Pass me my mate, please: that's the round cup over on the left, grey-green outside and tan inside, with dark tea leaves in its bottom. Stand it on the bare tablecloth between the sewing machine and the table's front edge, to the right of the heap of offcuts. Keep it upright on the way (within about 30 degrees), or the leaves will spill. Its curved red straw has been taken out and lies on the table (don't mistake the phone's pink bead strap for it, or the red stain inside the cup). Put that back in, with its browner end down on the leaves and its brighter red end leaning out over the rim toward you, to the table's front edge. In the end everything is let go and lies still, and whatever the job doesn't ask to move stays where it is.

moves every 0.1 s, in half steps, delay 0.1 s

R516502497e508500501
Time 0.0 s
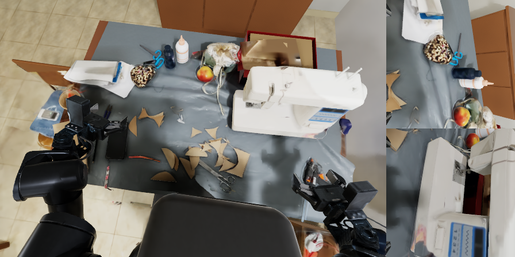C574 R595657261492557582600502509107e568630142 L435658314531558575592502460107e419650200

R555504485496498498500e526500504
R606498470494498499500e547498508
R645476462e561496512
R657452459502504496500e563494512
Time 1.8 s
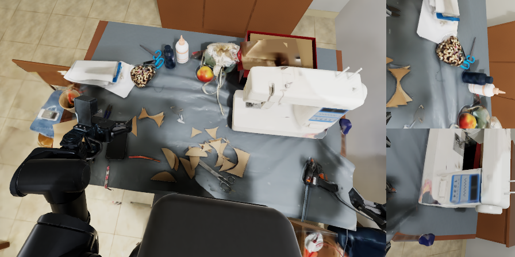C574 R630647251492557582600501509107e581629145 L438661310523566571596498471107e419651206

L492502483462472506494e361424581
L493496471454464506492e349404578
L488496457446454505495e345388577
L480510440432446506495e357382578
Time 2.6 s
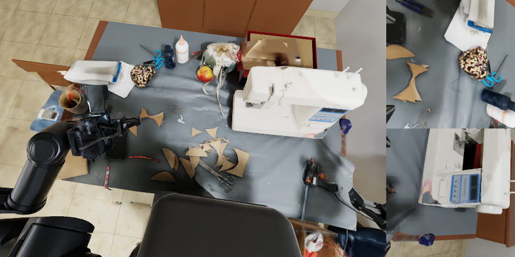C574 R630647251492557582600501509107e581629145 L442664306503587549600494504096e391633220

L496532460476460498500
L509522471489464493495
L512522473491464493500e480470500
L511522471491466493495e481466508
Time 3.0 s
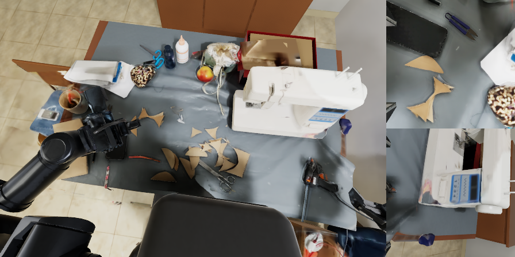C574 R630647251492557582600501509107e582629145 L441670298493595530591494540090e384623223

L511522469491466493500
L511522471491464493495
L513522471491464493500e490476523
L514520473491466493495e489474531
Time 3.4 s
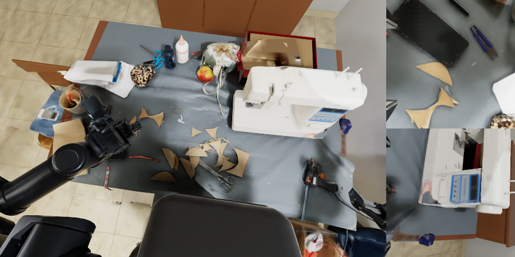C574 R630647251492557582600501509107e582629145 L443674292491597522577493564086e382620225

L514520475491466493500
L516522474491464493494
L515522472493464493500
L515520472493466493495
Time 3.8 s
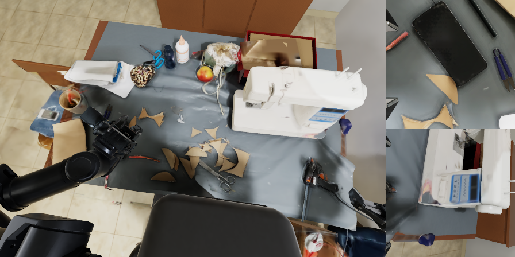C574 R630647251492557582600501509107e582629145 L445678288491598515559493581081e382618230

L515522472491466491500
L516520474493464491495
L515522472493464491500e515510531
L512512483496480496500e507498529
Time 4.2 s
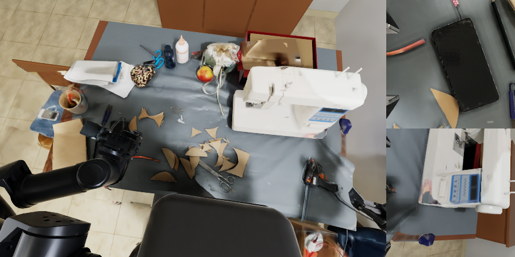C574 R630647251492557582600501509107e582629145 L447683282494600508534495594077e384619234

L509510487496484496500
L509510487495478494500
L510514483495478494500
L507512487496488498500
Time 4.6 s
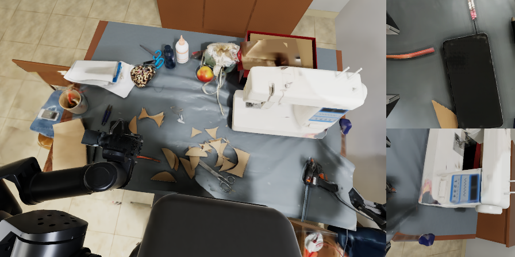C574 R630647251492557582600501509107e582629145 L449685279497600504518497598076e386621237

L505508491496490498494e504496520
L503506494498488498494e504496518
L503506494500488498495
L505506491498488496500
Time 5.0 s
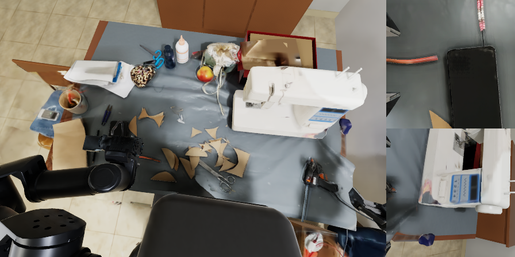C574 R630647251492557582600501509107e582629145 L450687277498600501511499599071e387622239

L507506491498488496500
L505508491498488496500e505500514
L503506494498494498500e501494514
hold
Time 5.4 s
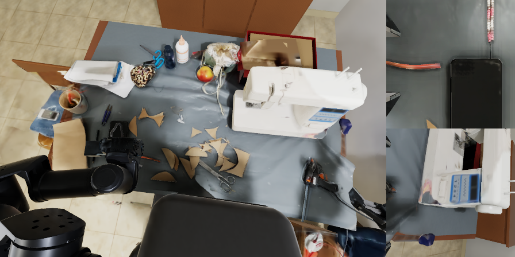C574 R630647251492557582600501509107e582629145 L451689275500600499502501600070e388623240

hold
hold
hold
L488510501500500500494
L474520502500498500494
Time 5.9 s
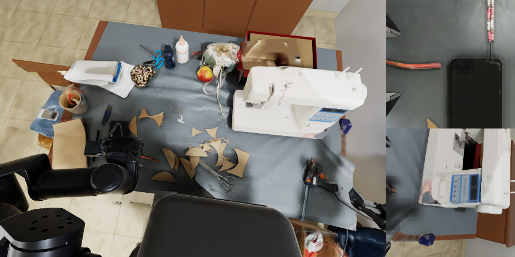C574 R630647251492557582600501509107e582629145 L451689276500600500503500600070e387622240

L464526501500498502486
L464526501500498502489
L470524499498498500492
L476518498
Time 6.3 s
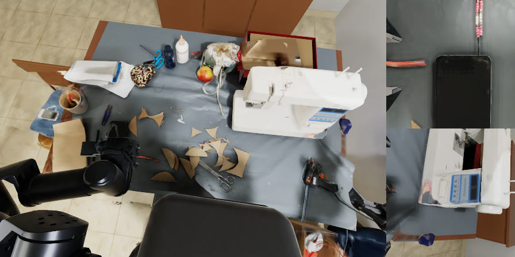C574 R630647251492557582600501509107e582629145 L444693277501600500502500600056e384620235

L482514500
L488514499500500502490
L492514499500500502490
L496514498500500500493
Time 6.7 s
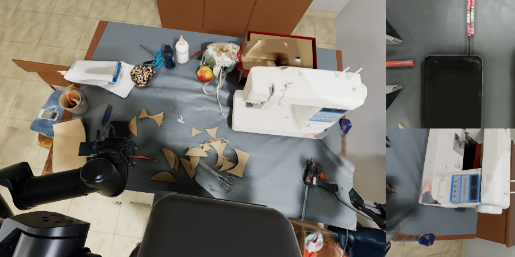C574 R630647251492557582600501509107e582629145 L442695277500600500502500600051e383619233

L498514498
L498514498
L496514498
L498512498
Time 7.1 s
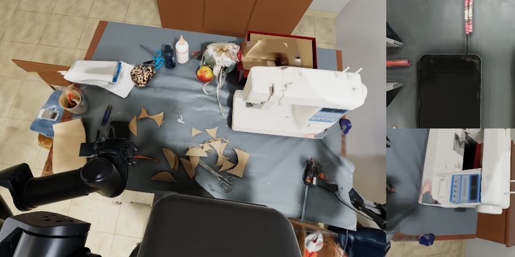C574 R630647251492557582600501509107e582629145 L441698277500600500502500600047e383619232

L498506500498500500460
L500502500498500500460
L500502500500500500464
L502502500500500500483
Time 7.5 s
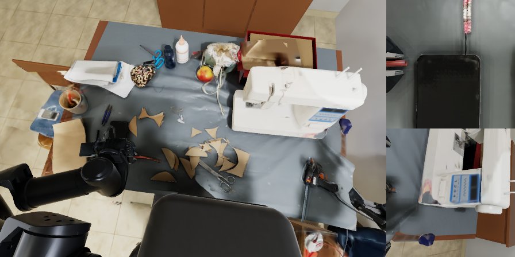C574 R630647251492557582600501509107e582629145 L441699277500600500502500600007e383620232

L502502498500500500493
L502502498500500500494
L500502498500500500494
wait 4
L495486509501506506494
L488470517503512512494
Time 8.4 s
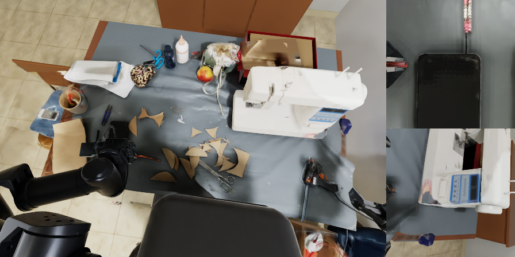C574 R630647251492557582600501509107e582629145 L441698277499600500502500600007e383619233

L479448536508520519494
L478434542508524525494
L476430548509526527494
L476432548508526525494
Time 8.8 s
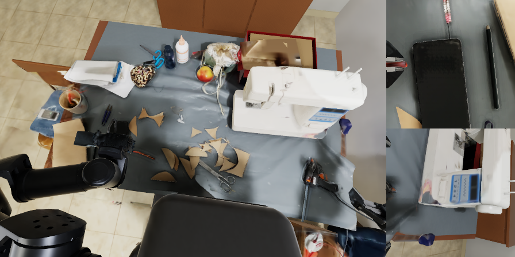C574 R630647251492557582600501509107e582629145 L437688282485599504517499599007e383614240

L473432553508526525494
L469428557511528529494
L462424566511532533494e507388576
L455418575514534537494e510378567
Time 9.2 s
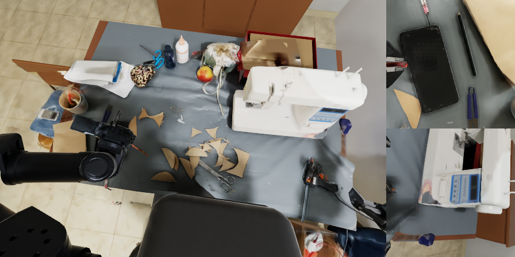C574 R630647251492557582600501509107e582629145 L433678290471595512534499594007e383601252

L447418581514536539494e509382553
L446420583514536539494e510388541
L445428581514534541494e513402533
L451440573514532539494e515420527
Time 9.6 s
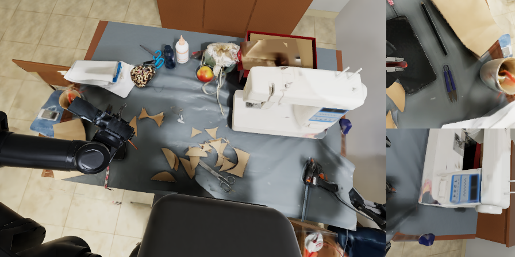C574 R630647251492557582600501509107e582629145 L428669300458588522551502586007e385589259

L463458558513528531494
L472472545509526527494
L472476543507524528494e516460517
L474476547509526527494e518460516
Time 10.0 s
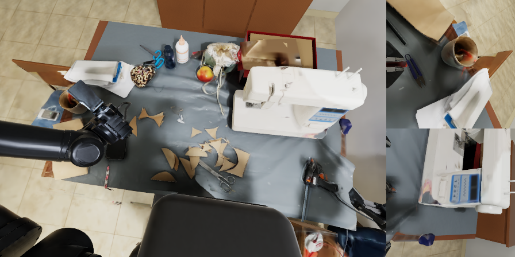C574 R630647251492557582600501509107e582629145 L420662311446575538566510574007e387578263

L472478549509526527494
L470482547507524528494
L470484549509526527494
L470486549509526527494
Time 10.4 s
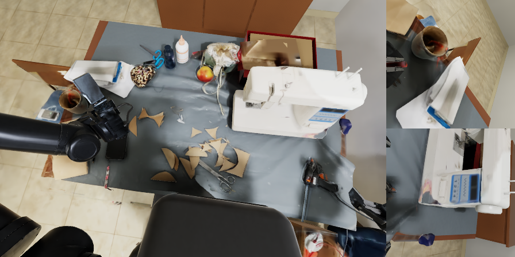C574 R630647251492557582600501509107e582629145 L415658322442560555578521560007e390572265

L468488547507524528494
L470488549507524528494e491504491
L470488549509526527494e482514482
L468492547508524525494
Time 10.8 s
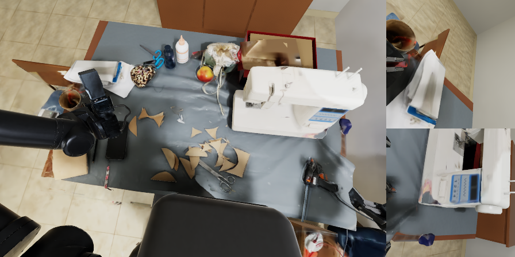C574 R630647251492557582600501509107e582629145 L410655332443545569582534546007e390570265

L468494547506524526494
L470492549507524528494e484514483
L481492528504514518494e475526474
L480496522503508512494
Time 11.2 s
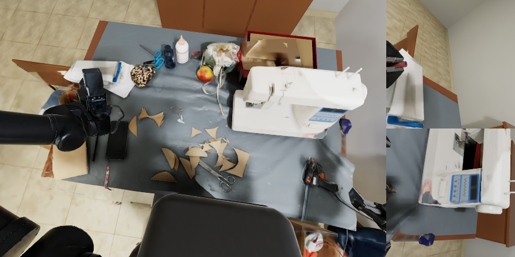C574 R630647251492557582600501509107e582629145 L405654340448534579582546535007e388572264

L485494532505516514494
L481494530505516516494e484520481
L485498513501508510494e477528474
L489498511503504506494
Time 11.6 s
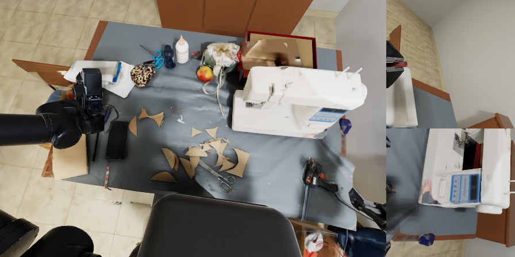C574 R630647251492557582600501509107e582629145 L402653345453527584580552528007e386575260

L494496517505508508494
L491498515503508508494e488522483
L493500511501506508494e484526477
L491498509503502506494
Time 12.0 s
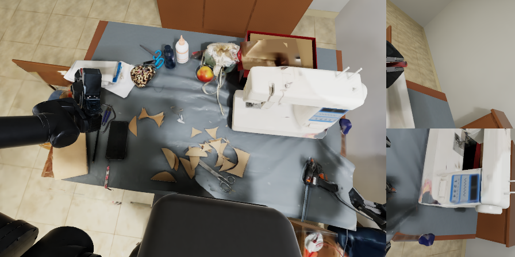C574 R630647251492557582600501509107e582629145 L401653347456523587579556525007e383578258

L493498511502504504494
L493498511500506504494
L493498511501506506494e493514487
L495496507e493514489
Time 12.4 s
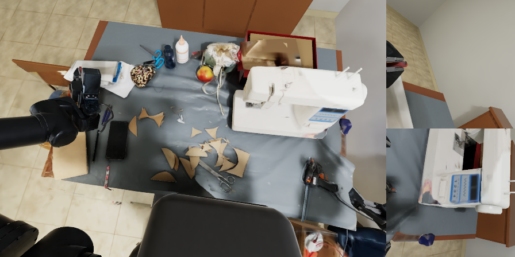C574 R630647251492557582600501509107e582629145 L400653349459521589578559522007e382579256

hold
hold
hold
L489510493
L480522484
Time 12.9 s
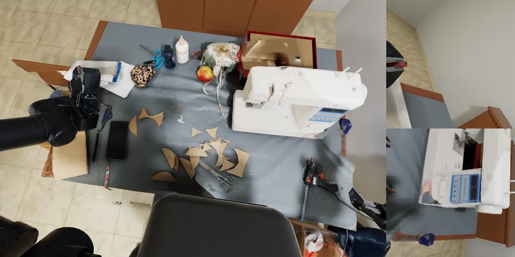C574 R630647251492557582600501509107e582629145 L399652350459520589577560522007e381581254

L466540475
L463548471
L472538477e493524485
L480534484e497522492
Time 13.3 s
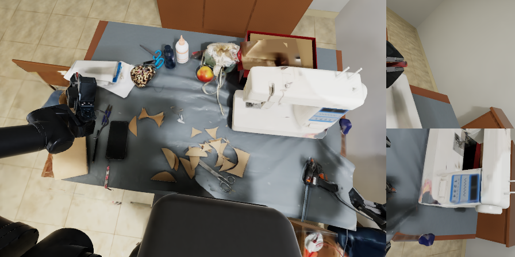C574 R630647251492557582600501509107e582629145 L393660345459520589577560522007e380584252

L483530488
L485530487
L489524491
L493518495
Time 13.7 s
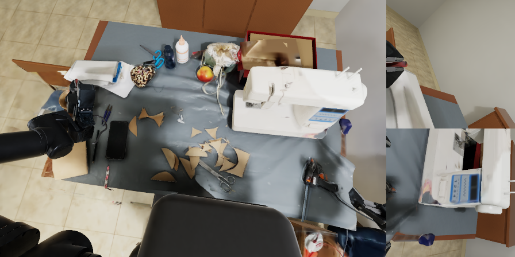C574 R630647251492557582600501509107e582629145 L390664343459520589577560522007e380587252

L495516494
L496512496
L496510496
L496510498
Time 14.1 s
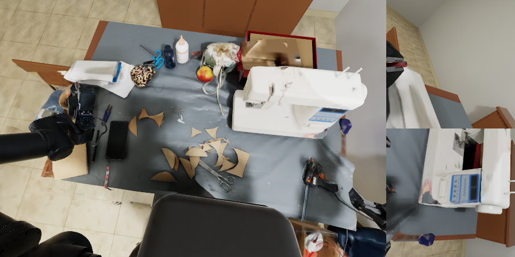C574 R630647251492557582600501509107e582629145 L389668342459521589577560522007e381588253

L496510498
L496510496
L498506498
L500502500502498500518
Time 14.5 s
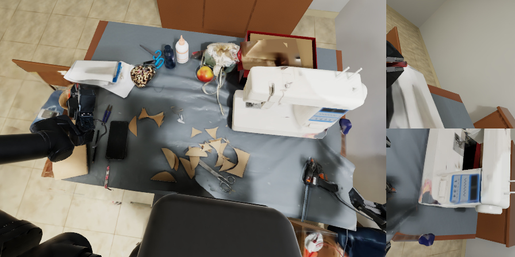C574 R630647251492557582600501509107e582629145 L388670342459521589577560522007e381589254

L500498502502498500518
L500500500500500500515e497506492
Le495504490
hold
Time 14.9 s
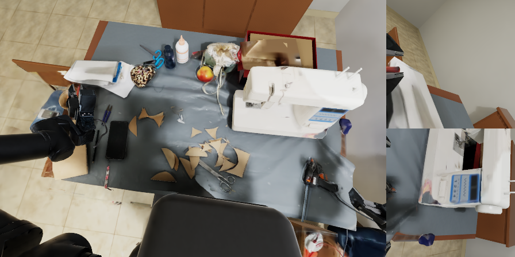C574 R630647251492557582600501509107e582629145 L388669342459520589577560523022e382589254

hold
hold
hold
hold
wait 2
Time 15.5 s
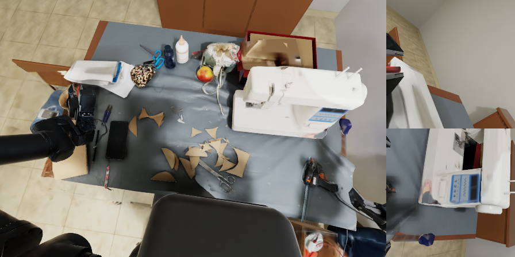C574 R630647251492557582600501509107e582629145 L388670342459520589577560523023e381589253

L505492489502496496505
L510484477501494494505
L511482469505488487517
L509484465508482481515
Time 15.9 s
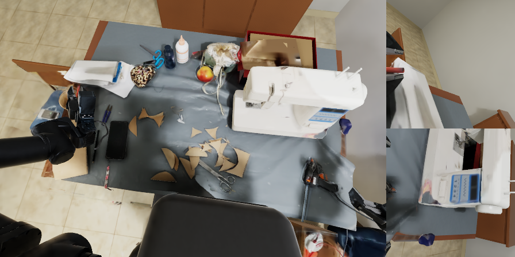C574 R630647251492557582600501509107e582629145 L389667338455520587578556527031e380589251

L503500472508478475527
L496514480508476475520
L495522486508476475531
L493528487506476475521
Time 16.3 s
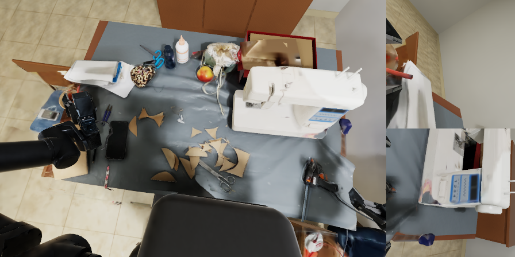C574 R630647251492557582600501509107e582629145 L389669333445524580581539544062e381591252

L489530485506476477528
L489532487508476477519e511528511
L489530487508474477517e511528507
L489526487506474475509
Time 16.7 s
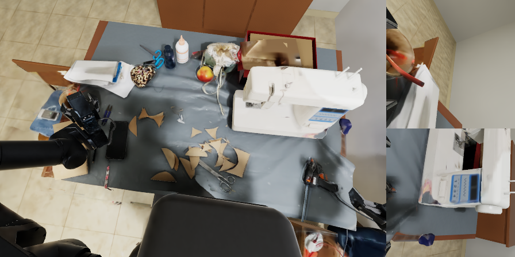C574 R630647251492557582600501509107e582629145 L387674331437530572578524558089e383595255

L493522491506478477510
L493518493506482481507
L495516494505484486505
L495512494505488487507
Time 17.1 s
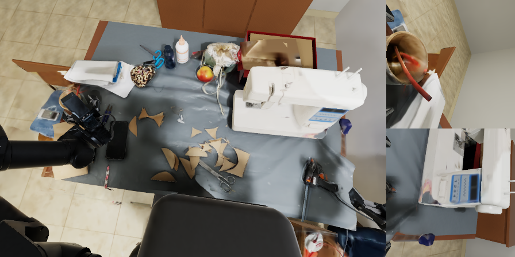C574 R630647251492557582600501509107e582629145 L385678328432537563571510570100e385598256

L498510496505490489506
L493512495503488490505
L496512496503488490500
L496508498503490492500
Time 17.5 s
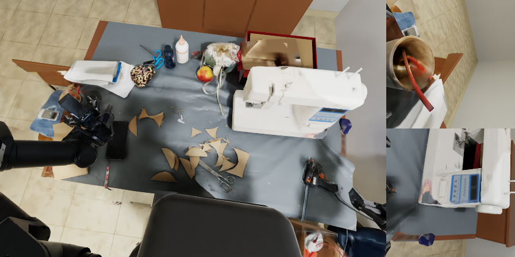C574 R630647251492557582600501509107e582629145 L385680327430541558565503576105e386600257

L498506500502496496500
hold
hold
hold
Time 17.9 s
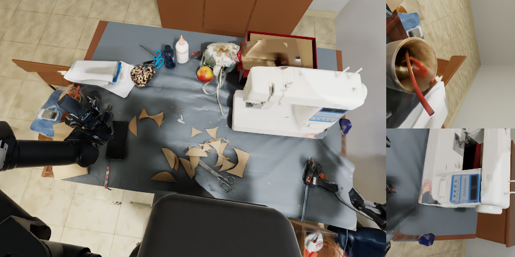C574 R630647251492557582600501509107e582629145 L384681327430542557563500578105e386601258

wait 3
L489506509
L478514520
L470516525
L474516523
L478512518
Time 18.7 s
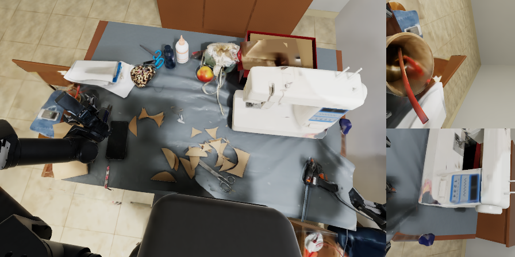C574 R630647251492557582600501509107e582629145 L380684331430543557563500578105e387601258

L483510514
L487508511
L493506507
L492506505
